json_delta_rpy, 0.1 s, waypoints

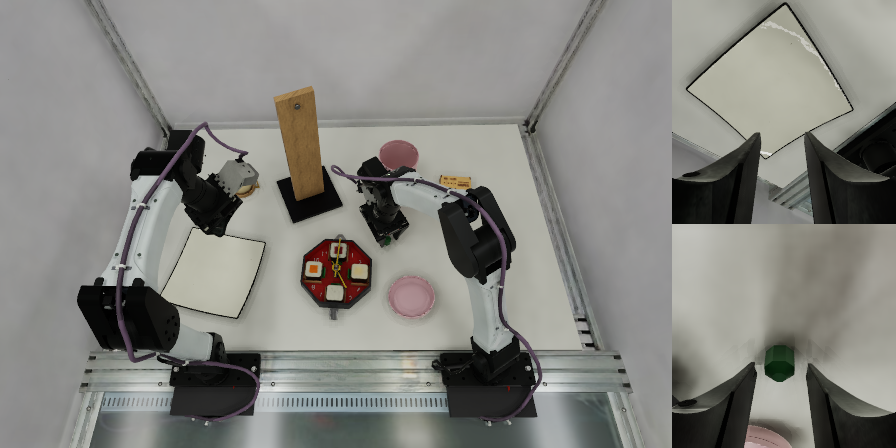R 334 -103 21, 12 6 -99, 47 -88 0, 37. L 271 287 213, 18 -23 -95, -76 -65 1, 34. Camera -160 2 970, 49 3 -87, 0 -100 -3

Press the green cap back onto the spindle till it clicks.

{"right": {"position": {"x": 2.1, "y": 2.0, "z": 2.8}, "rotation": {"roll": 0.2, "pitch": -0.6, "yaw": 0.5}, "grip": 0.38}, "left": {"position": {"x": -0.3, "y": -0.1, "z": 0.0}, "rotation": {"roll": 0.1, "pitch": 0.3, "yaw": -0.2}, "grip": 0.40}}
